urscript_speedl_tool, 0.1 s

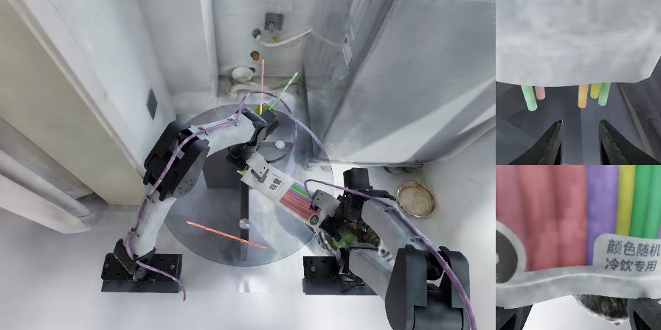R 272 837 235, -11 99 9, 60 -1 80, 71. L -15 828 431, -19 98 10, -53 -2 -85, 25. Camera 859, 2 89 45, 100 -2 0

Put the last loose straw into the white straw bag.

speedl(in_tool([0.000, 0.000, 0.000, 0.00, 0.00, 0.00]), a=5) # right
rq_move(55) # right
speedl(in_tool([-0.056, 0.298, -0.017, -0.14, -0.01, -0.33]), a=5) # left
rq_move(181) # left
